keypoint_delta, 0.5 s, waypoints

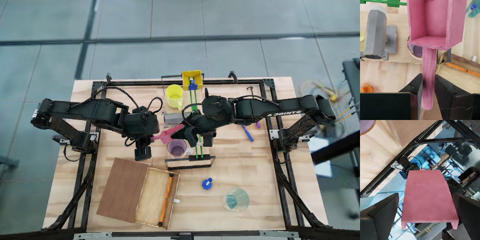R -24 714 271, -89 45 -13, -22 -64 -74, 64. L -118 754 258, 42 91 6, 14 0 -99, 14. Camera 1036, -2 92 40, 100 2 0

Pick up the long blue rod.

R548477508500503503498497496 L500500501497501512501501485
